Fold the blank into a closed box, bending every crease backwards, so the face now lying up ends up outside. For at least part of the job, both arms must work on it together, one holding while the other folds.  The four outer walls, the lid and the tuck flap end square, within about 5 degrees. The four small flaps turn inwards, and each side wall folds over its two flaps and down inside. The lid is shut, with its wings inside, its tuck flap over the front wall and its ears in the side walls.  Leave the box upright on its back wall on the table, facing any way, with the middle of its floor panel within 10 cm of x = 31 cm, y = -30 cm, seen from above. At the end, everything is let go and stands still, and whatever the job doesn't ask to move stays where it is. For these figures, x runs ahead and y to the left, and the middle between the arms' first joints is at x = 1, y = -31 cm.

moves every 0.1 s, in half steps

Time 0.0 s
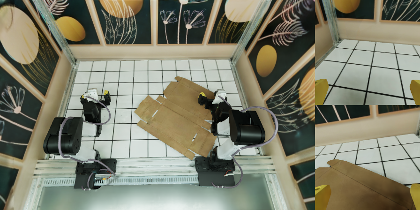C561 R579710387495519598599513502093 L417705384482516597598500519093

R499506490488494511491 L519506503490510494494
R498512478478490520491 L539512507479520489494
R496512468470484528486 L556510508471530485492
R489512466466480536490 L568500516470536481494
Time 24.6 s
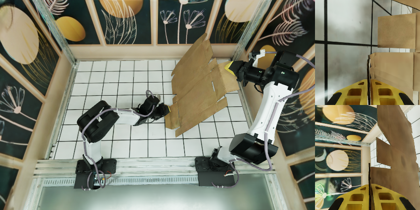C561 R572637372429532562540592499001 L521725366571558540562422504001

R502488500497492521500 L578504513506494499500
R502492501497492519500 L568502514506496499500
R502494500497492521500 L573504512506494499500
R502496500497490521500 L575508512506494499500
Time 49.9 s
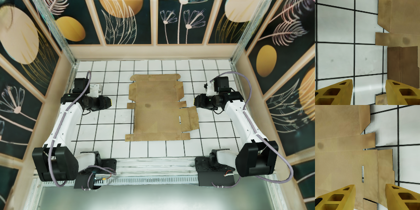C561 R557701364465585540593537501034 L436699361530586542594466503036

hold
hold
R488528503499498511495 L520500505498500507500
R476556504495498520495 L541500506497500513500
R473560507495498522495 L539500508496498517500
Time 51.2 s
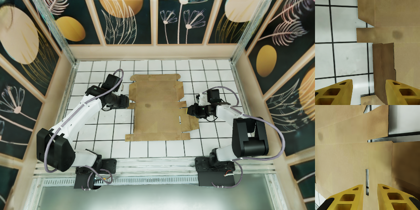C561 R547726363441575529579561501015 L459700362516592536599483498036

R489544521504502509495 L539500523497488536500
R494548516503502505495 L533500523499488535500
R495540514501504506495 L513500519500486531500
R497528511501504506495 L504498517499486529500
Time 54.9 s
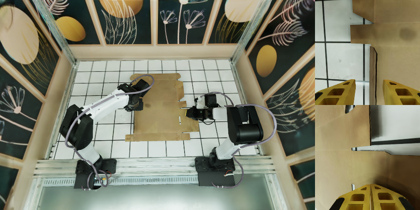C561 R546737365439572532576565501000 L470712365489594532599510503029

L503524514503500497495
L502528510501500498495
L500532508
L498534507
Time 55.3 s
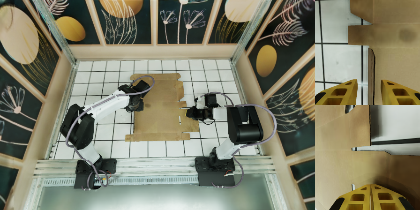C561 R546737365439572532576565501000 L470714365490594532599510503025

L498532507
L498526507501502498495
L500520508501502498495
L500514508501502498495
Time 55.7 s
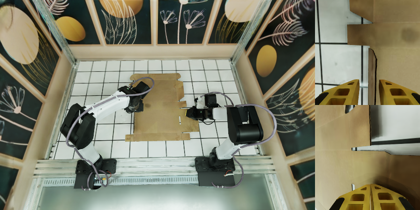C561 R546737365439572532576565501000 L470717365490594532599510503020

L502512508502502500495
L500512506500502500495
L500512506500502500495
L499512504500502500495
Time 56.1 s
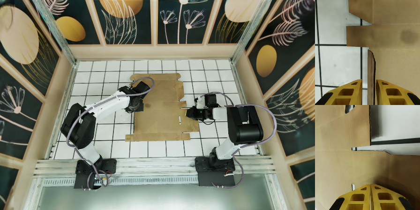C561 R546737365439572532576565501000 L470717366490594533600509503013

L499508502500500500495
L500504500500500500495
L502502500500500498495
L500502500500500500495
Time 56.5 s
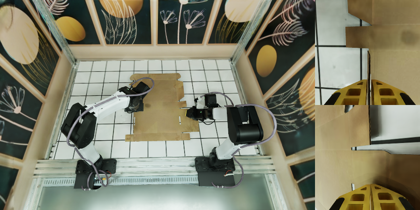C561 R546737365439572532576565500000 L470718367491594533600509502002

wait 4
L500502498498500500508
hold
hold
hold
L498490499499500496500
L498478499499500490500
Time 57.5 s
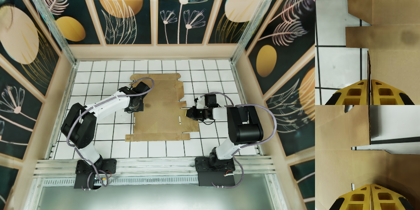C561 R546737365439572531576565500000 L470718367491594533600509502001

L496448499499500480500
L497420497500500469500
L505386495504502458500
L515360494506502449500
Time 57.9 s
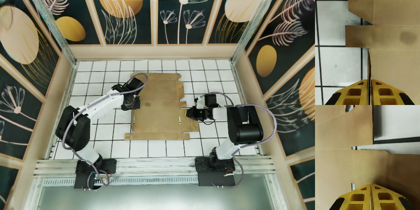C561 R546737365438572531576565500000 L468712367501595531600498503001

L526348495506502445500
L533348493505502445500
L542354493504502443500
L547356492506500443500
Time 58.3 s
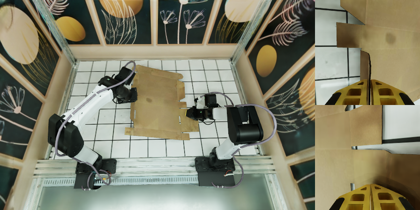C561 R545737365438572531576565501000 L471695368523592532597475502001

L553358490505500441500
L559358489505498441500
L576358489505498447500
L590358489507498453500
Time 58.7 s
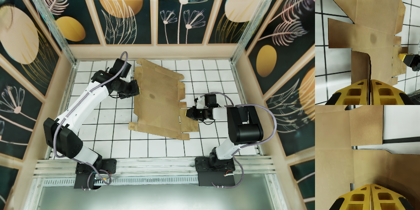C561 R545737365438572531576565501000 L479680368542585532589455502001

L605364492506496459500
L614382495503496462500
L610410494498496469500
L599424493499496471500
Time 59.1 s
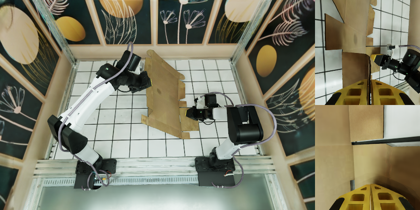C561 R545737365438572531576565500000 L495667369553577534582442502001

L586430490500498475500
L585432493502498475500
L590432496502498475500
L587438494502498477500
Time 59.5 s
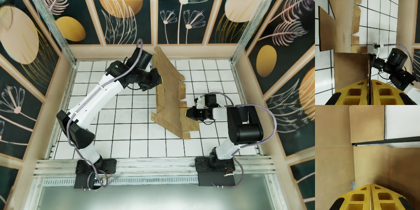C561 R545737365438572531576565500000 L507662369559574533578437503001

L564446494503498479500
L554450494503496481500
L550450495505496480500
L557448498505498480500
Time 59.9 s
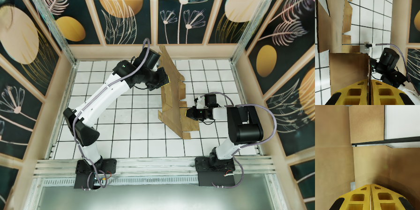C561 R546737365438572531576565500000 L514661369561572533575434504001

L553450499505498480500
L547450498505498480500
L536452497506498482500
L534450497506498482500
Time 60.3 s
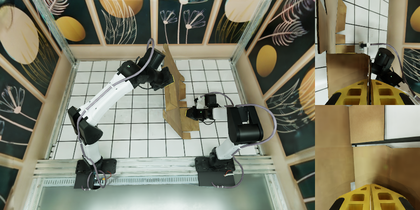C561 R546737365438572531576565500000 L519660369563571533574433504001

L536452497506498482500
L538452496506498482500
L538452496506498482500
L534452495506498482500
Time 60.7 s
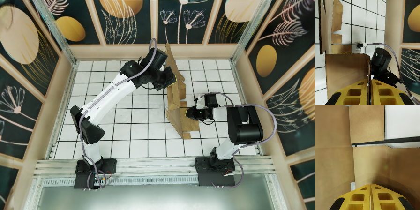C561 R546737365439572531576565500000 L522660369564569533573431504001

L528454495506498484500
L522454496504498484500
L520454497505498486500
L520454497505500486500
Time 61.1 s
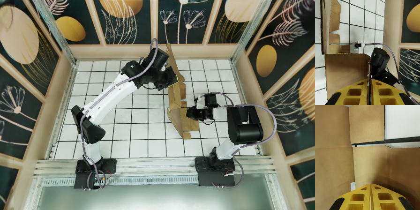C561 R546737365439572531576565500000 L524659369565569533572430504001

L515456496505500486500
L509464496505500488500
L506474499504500493500
L504476499504500493500
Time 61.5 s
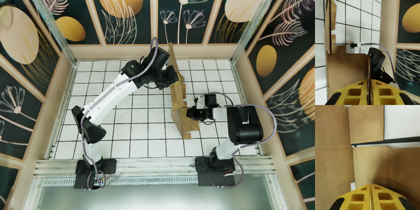C561 R546737365439572531576565500000 L525657369566567534570429504001

L502478500504500493500
L502484500505500495500
L500486500
L498488500
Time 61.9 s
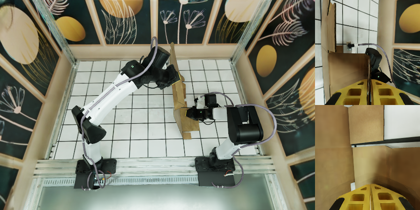C561 R546737365439573531576564500000 L526656369568565534568427504001

L496490499
L496492499
L496492499
L496496499
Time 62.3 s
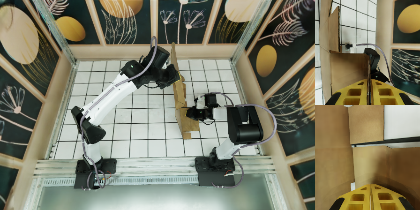C561 R546737365439572531576564500000 L526654369568564535567426503001

L496500499
L497504497
L498504499
L498506499
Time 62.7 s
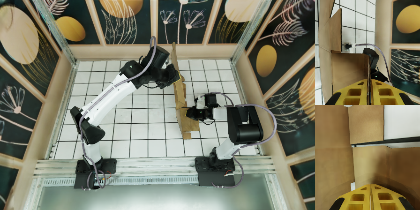C561 R546737365439572531576564500000 L526654369569563535567426503001

L498504499
L500504498
L500506498
L498504499
L498504499
L498504499
R523482494500498500508 L500504498
R546466486500498500508 L498504499
R561454480502498500507 L498504499
R562440478502494500508 L498504499
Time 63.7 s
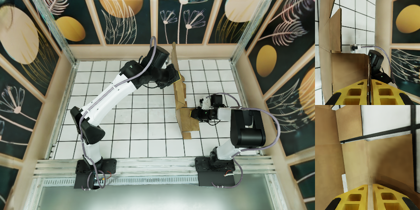C561 R554735363442575532578563495007 L526654369569563535567426502001

R555428480505488503508 L500504498
R549426481505486505500 L500504498
R549426475506486507507 L489504499
R548428469504486507507 L479506499
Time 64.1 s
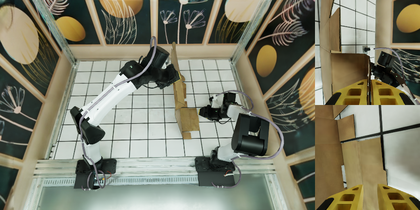C561 R566727361443575534578562495018 L525654368568564535568427502001

R546428470504486507500 L472506497
R513428480506486499500 L451504500499498502500
R481428488506486492500 L432504501
R467440494506486490500 L440502501
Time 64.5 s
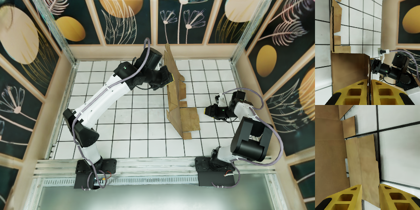C561 R569719359443576533580560499019 L516657368566567536570429504001

R473446501503492487507 L435506498
R483452506500498484507 L437510497501504498500
R483452506499502482500 L433518497
R484448510501502481500 L434516498501506496500
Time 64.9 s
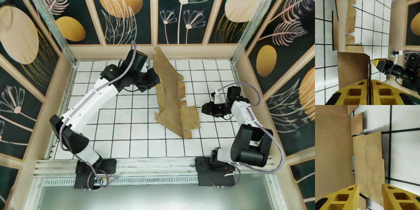C561 R565714360448580531584554503026 L503661368563569536573431505001

R486446510501504479500 L437518497500506494500
R486448510501506479500 L442518498502506493500
R486448510501506479508 L444524498502508493500
R488448509503506479508 L446528499504508493500
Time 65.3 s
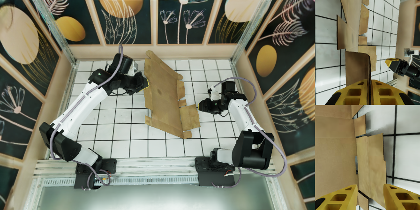C561 R562709361456585530589545503032 L489666367561571536574433507001

R490446509503506479500 L449530501504508493500
R496456507504506484500 L451534500504508493500
R503466503504506491500 L453536502504508493500
R507476502503506495500 L453538502504508493500
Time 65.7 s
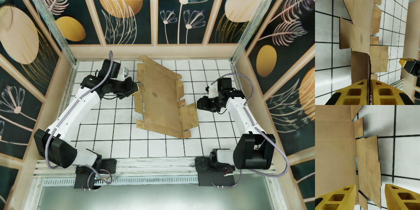C561 R561706361462588530592539502033 L478675366560572535575434507001

R505476503503504497500 L455542503506508492500
R501474504505502497500 L457544503507508494500
R501474506506502499500 L462546504507508494500
R500476506506502499500 L464548505507508494500
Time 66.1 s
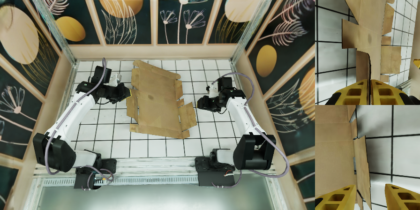C561 R561705361464588531592538501033 L468685366558573535576436507001

R499484502 L467552507507508494500
R498492500 L469554506507508494500
L471558507507508496500
L475560506507506496500
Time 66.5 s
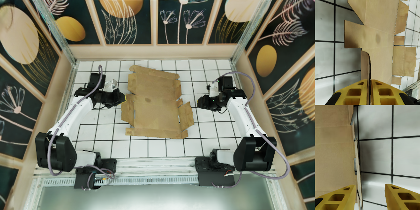C561 R561703362464588532593538501033 L460697365557575534578438507001

L477560508507506496500
L480566509507506494500
L482570511507506494500
L486574512505506495500
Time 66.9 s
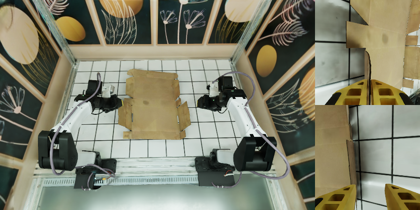C561 R561703362464588532593538501033 L455708364556575535579439505001

L495554514503504495500
L501546512502504493500
L503542512502504493500
L501548510500502494500
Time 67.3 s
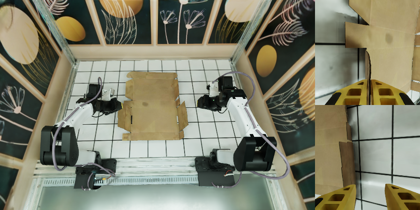C561 R561703362464588532593538501033 L453715365555576535580440503001

L500546508499502494500
L502536508500502494500
L504528509500502494500
L504526507500502494500
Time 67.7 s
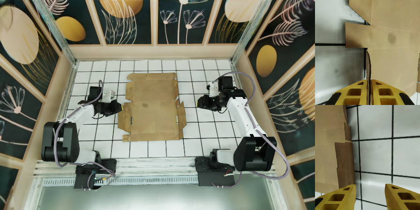C561 R561703362464588532593538501033 L452719365555576536581441503001

L504526507498500492500
L503528505498500492500
L503528505496500493500
L505528503496500493500
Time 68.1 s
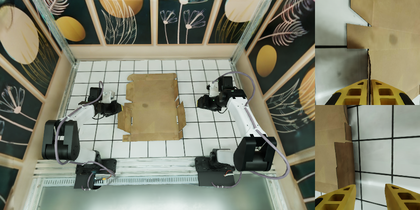C561 R561703362464588532593538501033 L452722366554576536581441502001

L506524500496502493500
L508520498496502493500
L508518498494502493500
L508516498494502493500
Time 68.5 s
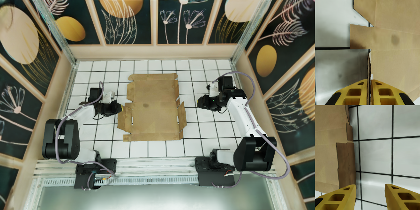C561 R561703362464588532593538501033 L452722366554575537581441502001

L508516498494500493500
L508516498494500493500
L507514496494500493500
L507510494494500493500
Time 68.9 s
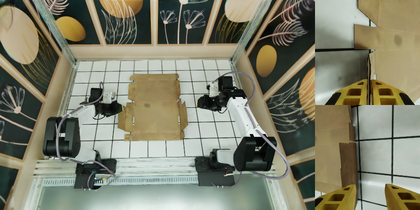C561 R561703362464588532593538501033 L452724367556575536580440502001

L504504493495500495500
L503502495
L501500496
L501502496
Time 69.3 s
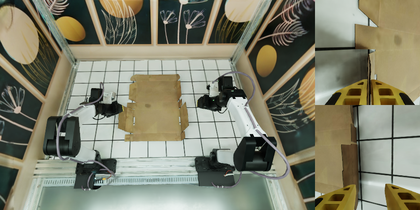C561 R561703362464588532593538501033 L453724366557574535579439502001

hold
hold
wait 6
R474498511500500492500
R446496522500500485500
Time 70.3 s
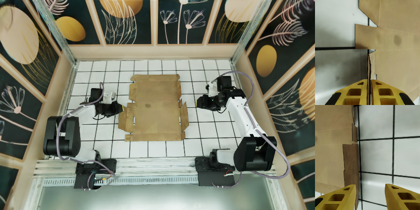C561 R558703362465588531593536503033 L453724366557574535579438502001

R447496526500502485500
R451498533501508481500
R452498537501514479500
R459498535503514481500
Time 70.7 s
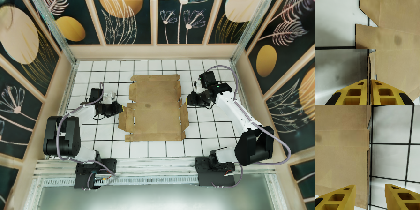C561 R546701365471591530596528507033 L453724366557574535579438503001

R479514524503512487500
R504532515502514491500
R511544512500512494500
R508558506499510494500
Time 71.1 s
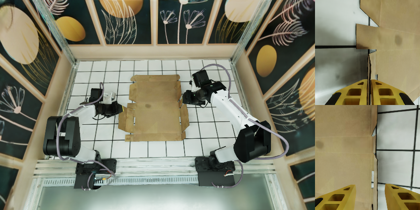C561 R543703368474591533597526504033 L453724366557574535579438503001

R504568499497506495500
R500568498497506495500
R498562500499504496495
R500556500499504496495
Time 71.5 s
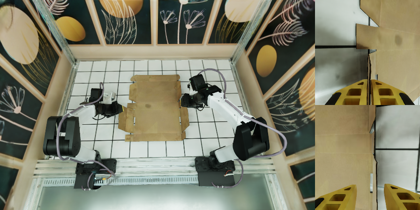C561 R542710368475592532597525504030 L453724366557574535579438503001

R502550501
R504540499
R506538499499504496495
R507538496497504497495
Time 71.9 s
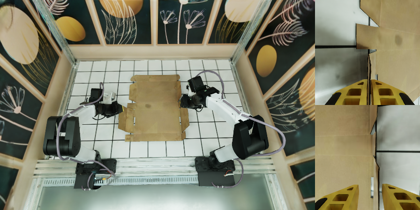C561 R541713369475591533597525504026 L453724366557574535579438503001

R507542494497504497500
R506546492497504495500
R506546490497504495500
R508538492497504495495
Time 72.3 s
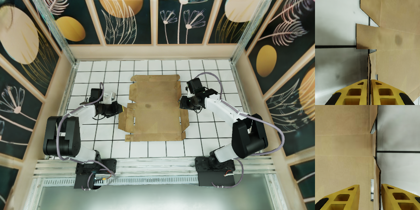C561 R540716368475591533597525504023 L453724366557574535579438503001

R511530493497504497495
R511526493497504497495
R511526493495504497495
R512528491495504495495
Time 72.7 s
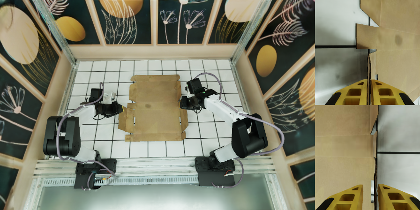C561 R540716369475591534597525504016 L453724366557574535579438503001

R512528491495504495495
R512524491495504495495
R509514496497504497495
R504504501500502498495
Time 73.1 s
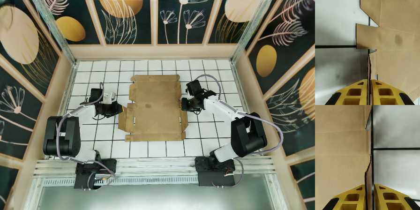C561 R541719368477592532597524502006 L453724366557574535579438503001

R502500501500502500495
R502500500500500500495
hold
hold
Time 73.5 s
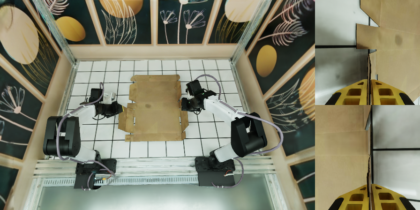C561 R541719368477592532597523502001 L453724366557575535579438503001

hold
R500500500500500500508
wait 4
R500486500501500504500 L498500500
R500472500500500506500 L496502501
R494444500499500513500 L495506503
R490414501501500518500 L492510502501502498500
R488410501501498520500 L493508504
R480394501504498524500 L493506506
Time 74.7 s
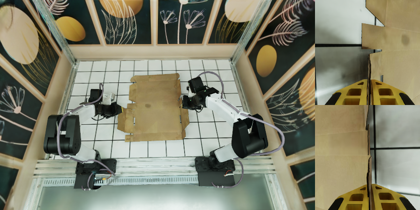C561 R541714368474592530596527500001 L451727365556576534579439504001

R475388500505498526500 L498502507505502495500
R469378502503498528500 L498504507505502495500
R461374500504498532500 L498504509504502493500
R458372498504500532500 L501504510506502492500
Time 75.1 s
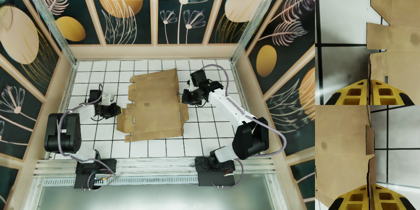C561 R537701369465589530593536501001 L450729365555576533580440505001

R456376497504500532500 L501502510506502490500
R449378494504500532500 L502502510506502490500
R443380494504500532500 L505500511505502488500
R440386493504500532500 L505500511507502488500
